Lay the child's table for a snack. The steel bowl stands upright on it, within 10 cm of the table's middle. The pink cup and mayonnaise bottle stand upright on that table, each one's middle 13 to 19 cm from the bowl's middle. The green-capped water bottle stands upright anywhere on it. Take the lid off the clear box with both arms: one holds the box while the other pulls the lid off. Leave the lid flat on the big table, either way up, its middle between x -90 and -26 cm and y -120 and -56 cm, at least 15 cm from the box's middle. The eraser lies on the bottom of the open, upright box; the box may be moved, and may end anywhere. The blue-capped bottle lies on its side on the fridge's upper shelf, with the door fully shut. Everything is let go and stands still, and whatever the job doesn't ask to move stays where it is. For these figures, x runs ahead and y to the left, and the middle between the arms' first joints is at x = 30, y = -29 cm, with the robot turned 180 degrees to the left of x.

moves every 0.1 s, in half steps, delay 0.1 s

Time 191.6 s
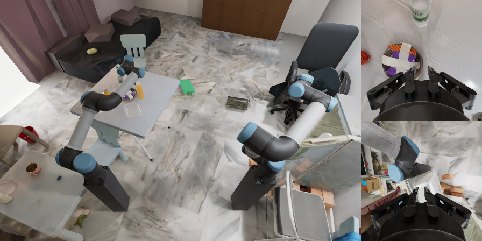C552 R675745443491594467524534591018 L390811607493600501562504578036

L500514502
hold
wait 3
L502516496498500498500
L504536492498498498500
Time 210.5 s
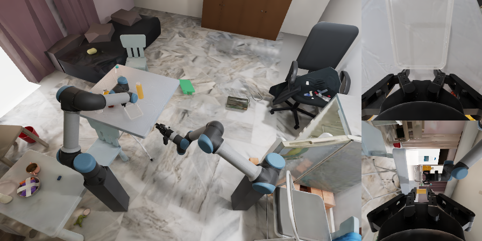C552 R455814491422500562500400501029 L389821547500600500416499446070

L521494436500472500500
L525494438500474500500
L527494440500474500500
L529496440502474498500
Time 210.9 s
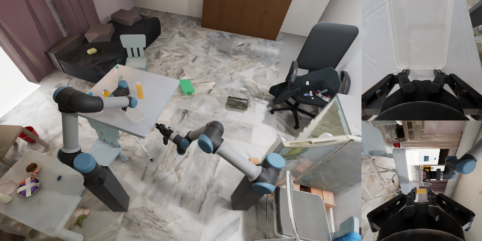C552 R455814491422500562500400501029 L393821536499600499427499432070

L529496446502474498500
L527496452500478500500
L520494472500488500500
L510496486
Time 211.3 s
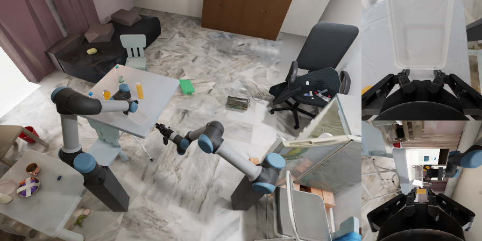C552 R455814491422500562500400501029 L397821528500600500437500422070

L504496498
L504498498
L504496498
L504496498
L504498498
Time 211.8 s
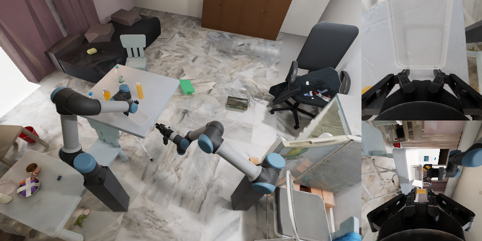C552 R455814491422500562500400501029 L397820527500600500437500422070

hold
hold
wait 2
R476500518 L498472502
R453500537 L494446504
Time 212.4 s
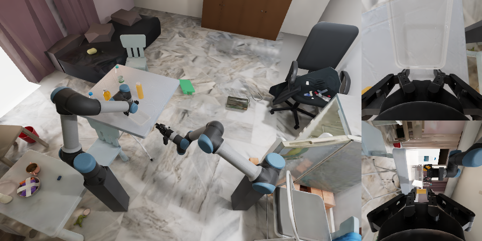C552 R452815493422500562500400501029 L397818527500600500437500422070

R441498547 L498408484506490498500
R445498543 L501390464514480496500
R466498527 L515396422528462494506
R486500512 L522418396536450491506
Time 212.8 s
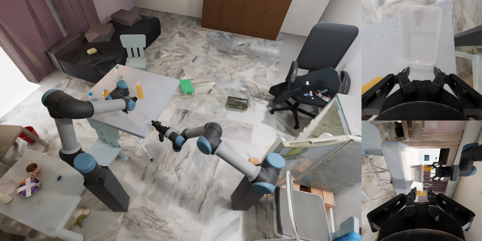C552 R444814500422500562500400501029 L398802521502600508446507416070

R500500500 L530432374540444491508
L532432375540444489500
L532432375540444491506
L532432375542444489500
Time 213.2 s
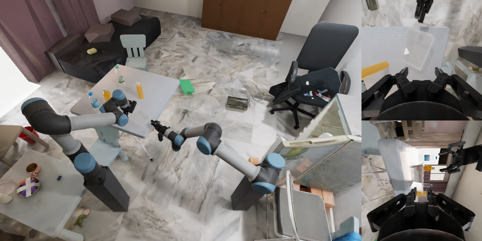C552 R444815500422500562500400501029 L403790498500594533480532408078

L528434382540448491506
L528438386538450489500
L521452412530460494500
L517464434522470494500
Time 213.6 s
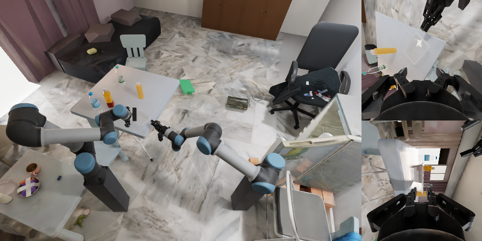C552 R444815500422500562500400501029 L409778477491584553511554416084

L508484470510486498500
L504492488504494498500
hold
hold
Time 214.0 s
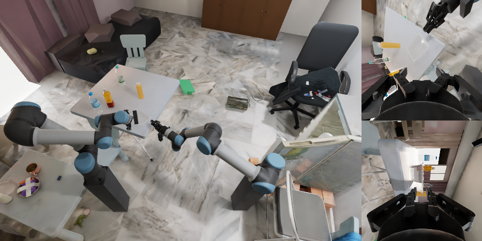C552 R444815500422500562500400501029 L409776473489582556517557420084

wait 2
R484500508500502500500
R466502515500504500500
R462502521
R468502520
R484502516500500498494
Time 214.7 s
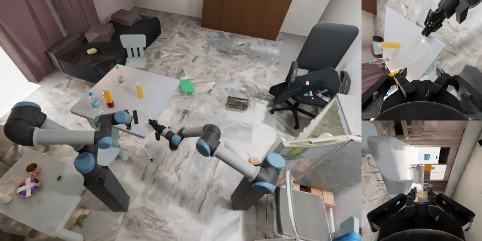C552 R438814503423500563500400500029 L409776473489582556517557420084

R492502510500500498494
R498504506500500500487
R498500506500500500493
R498502506500500500486
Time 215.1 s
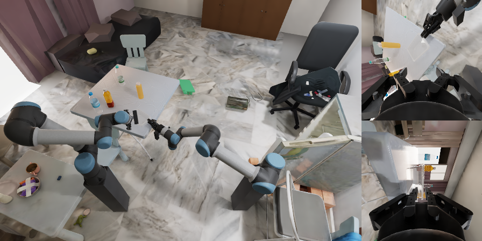C552 R437814504423500563500400500016 L409776473489582556517557420084

R500502504500502500492
R500500506500502500485
R500504504500502500491
R500504504500500500492
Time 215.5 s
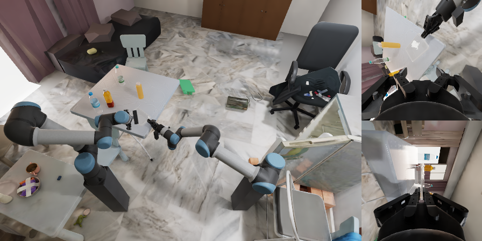C552 R436814504423500564500400500008 L409776473489582556517557420084

R500502502500500500492
R502504502
R502504502
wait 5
R506500496500486498492 L502506494506500502500
R512498490500472498492 L504514486512500504500
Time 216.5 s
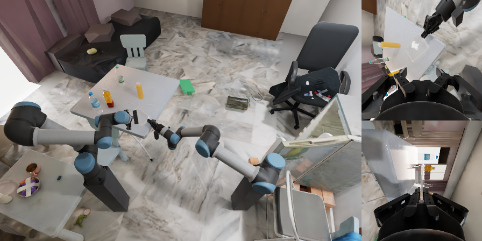C552 R437815504422500562500400500008 L409776473488582557516558420084

R514494484500456500492 L506526476522502504500
R514490480500452502492 L508532470526502506500
R512488480500448502492 L509542460534502505500
R510486480500450500492 L511546456538500507500
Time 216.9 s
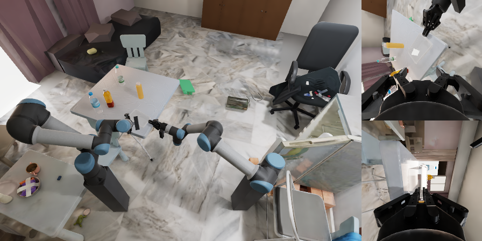C552 R439815501407500537500400500008 L410782468486571569514570430084

R506486480500448500492 L509550452542500507500
R504486480500450502492 L509548454540500507500
R500488480502448502492 L507542460534500507500
R498492480502450502492 L507536466530500506500
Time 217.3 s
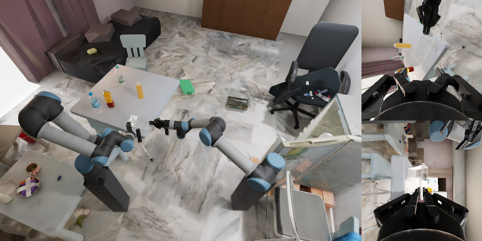C552 R440814497400501506499400501008 L412790460483551584510586450084

R496494482502456502492 L506526476522500504500
R496498484500464502492 L504520482516502504500
R498498490500480500492 L502512492506502502500
R500496494500492500492 L500506496
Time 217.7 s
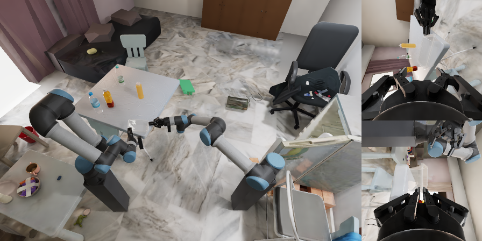C552 R440814495402500482500400501008 L413794456482541589508591460084

R500494498
R498490500
R498492500
R498492498
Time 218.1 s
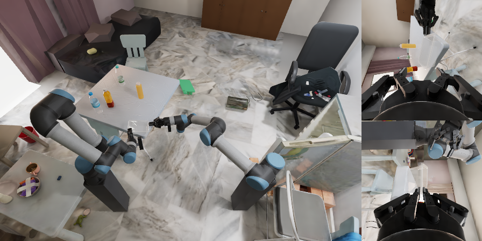C552 R440814495402501482499400501008 L413794456482541589508591460084

R498494498
R498496498
R500496500
hold
hold
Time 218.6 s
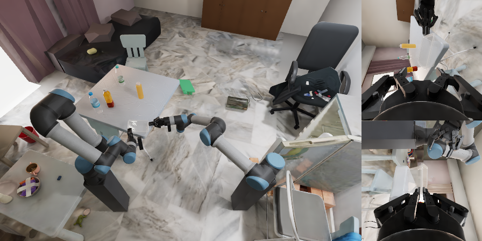C552 R440814495402500482500400501008 L413794456482541589508591460084

R500496500 L496520502510500502500
R500494500 L494538506518500504500
R500494500 L490572512532500508500
R500492500 L490590516540500509500
R500492500 L486602518544500509500
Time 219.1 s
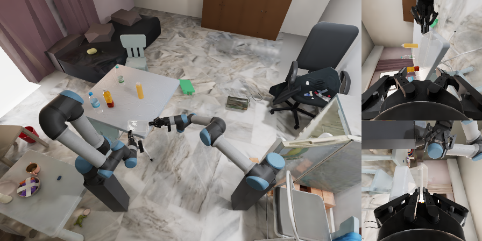C552 R440814495402500482500400501008 L411805458481525595505597476084

R500490500 L488596518542500509500
R498494500 L490574514532500506500
R498494500 L494554508524500506500
R500496500 L498526504512500502500
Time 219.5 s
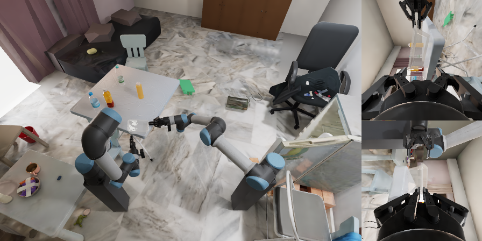C552 R440813495402500482500400501008 L409820461480501598500600499084

L500512502
hold
hold
hold
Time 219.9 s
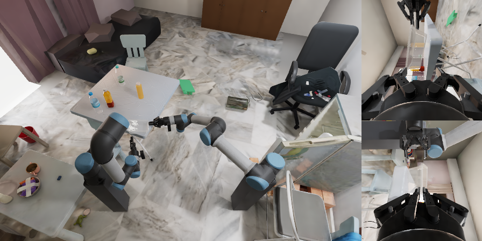C552 R440813494402501482499400501008 L410820461480500598500600500084

R500498500502500494492
R500498500504500486492
R500500500506498482492
R500498500506498482492
R500502500504500484492
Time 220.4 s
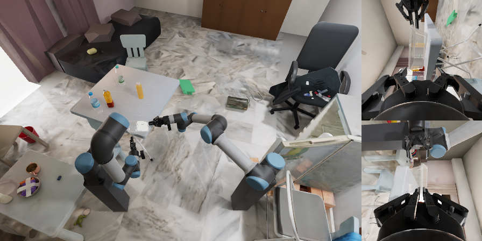C552 R440813495402512481489401498008 L410820461480500598500600500084

R500502500504500484492
R498502500502500488492
R498500498502500492492
R500500498500500498514
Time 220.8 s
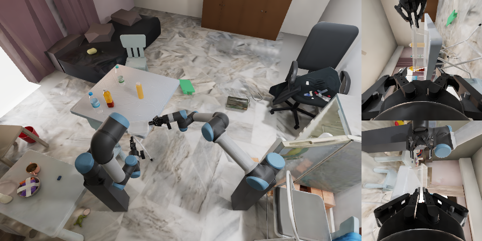C552 R440813495403518481482402497008 L410820461480500598500600500084

R500500498502500500507
R500500498500500500507
R500504500
hold
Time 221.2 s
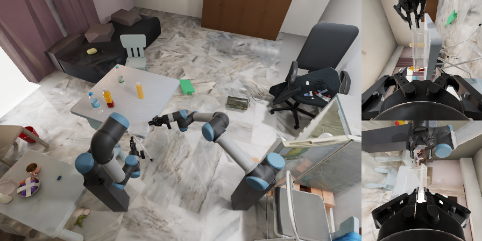C552 R440813495403519482482402497015 L410820461480500598500600500084

hold
hold
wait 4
R502502500500500500515
R502502500500500500515
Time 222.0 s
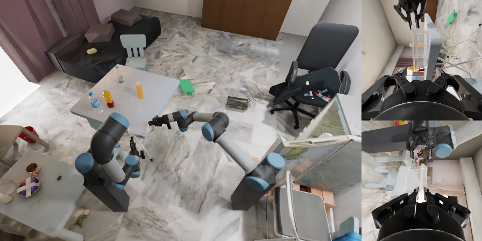C552 R440813495403519482482402497023 L410820461480500598500600500084

R508502502500500508514
R514500504498500514500
R520502504496500522500
R522506506494500522500
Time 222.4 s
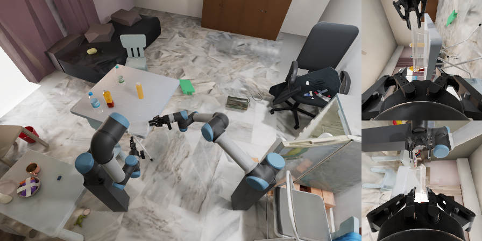C552 R442812495402511481489401498030 L410820461480500598500600500084

R518508506494500520500
R514510506496500514500
R508508504498500508500
R504508504
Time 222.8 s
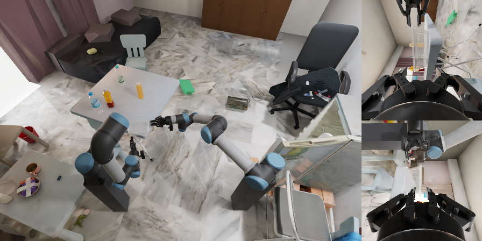C552 R444812495402500481500400499030 L410820461480500598500600500084

R502508502
R502510502
R502510502
R502506502
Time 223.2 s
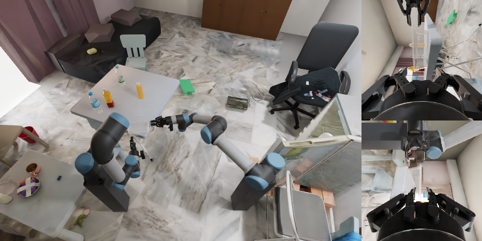C552 R444813495402500481500400500030 L410820461480500598500600500084

hold
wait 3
R490502498
R478502496
R472504494
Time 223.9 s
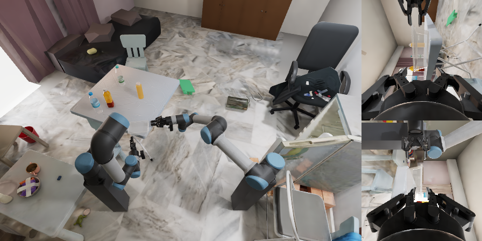C552 R443813495402500481500400500030 L410820461480500598500600500084

R472502492500498500500
R480502494500498500493
R488500494500498500493
R494500496498500500487
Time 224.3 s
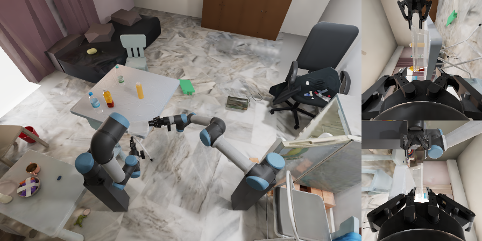C552 R439814495402500481500400500023 L410820461480500598500600500084

R494500496498500500493
R494500496500500500486
R494500494500498500492
R494500494500498500485
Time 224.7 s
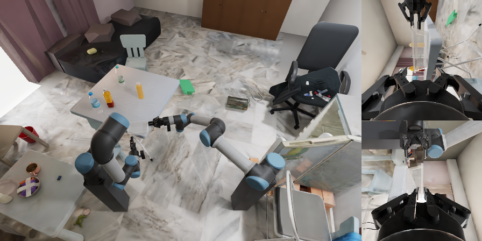C552 R439814495402500481500400500009 L410820461480500598500600500084

R494500496500500500491
R496500496500500500492
R498500496500500500493
R498500496
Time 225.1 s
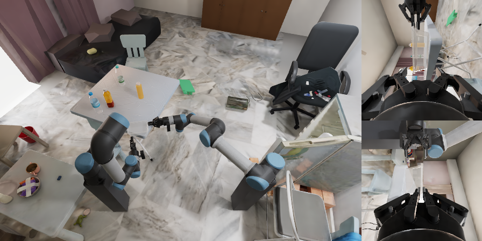C552 R438814495402500480500400501008 L410820461480500598500600500084

R498500496
R498500496
R498500496
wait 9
L488500520
L477500540
L473500560
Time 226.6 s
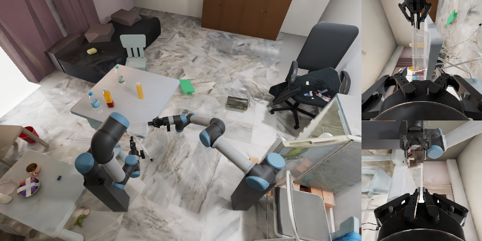C552 R438814495402500480500400500008 L407821465480500598500600500084

L479500564
L487498558
L489498550
L494500528500500500460
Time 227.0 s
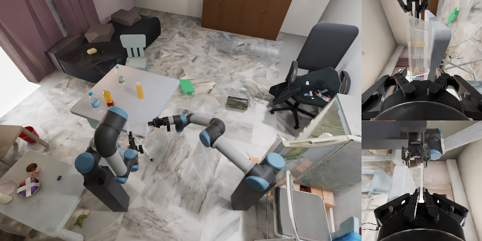C552 R438814495402500480500400500008 L405820475480500598500600500084

L498500512500500500460
L502500500500500500460
L502500498500500498460
L502500498500500498460
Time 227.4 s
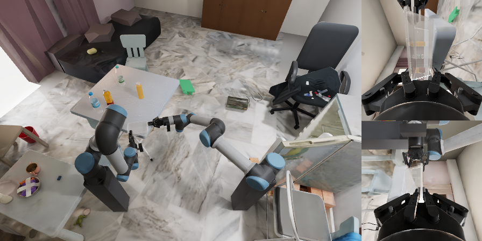C552 R438814494402500480500400500008 L404820476480500598499600500051

L502500498500500498460
L502500500500500500460
L502500500500500500460
hold
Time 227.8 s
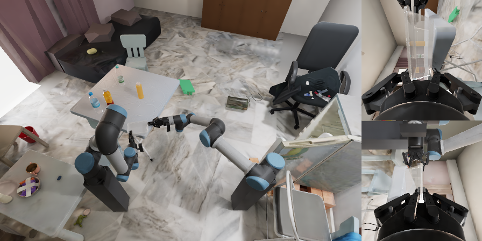C552 R438814494402500480500400500008 L404820476480500598499600500051

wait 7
R498498498504500498493
R498494498510500496493
R498492498514500494493
R498490498514500496493
R498486498512500496492
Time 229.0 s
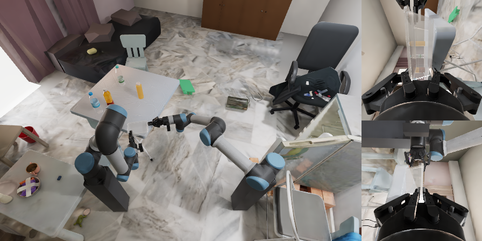C552 R438813494402504481497400493009 L404820476480500598500600500051

R498484496514500496492
R496482496514500496492
R496480496516500498491
R496476496514500498491
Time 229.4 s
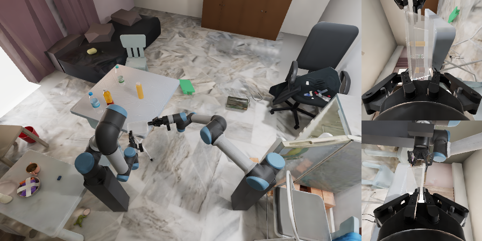C552 R438813494402509481494401485010 L404820476480500598500600500051

R496474494516502498491
R496472494516502498490
R496472494516500498490
R496472496510500500490
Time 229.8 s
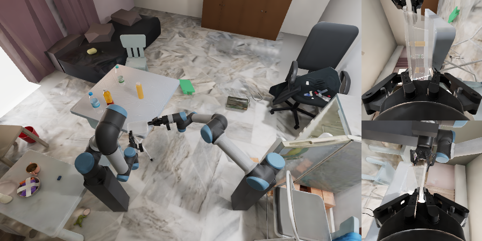C552 R438812494402513483491403478011 L404820476480500598500600500052

R496476496506500500490
R496480496
R496482494
R496482496
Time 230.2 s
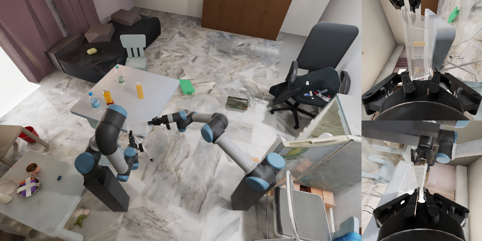C552 R438811494402514484490403477011 L404820476480500598500600500052

R496482496
R496482496
R496482496
R496482496
R496486496
R496486494
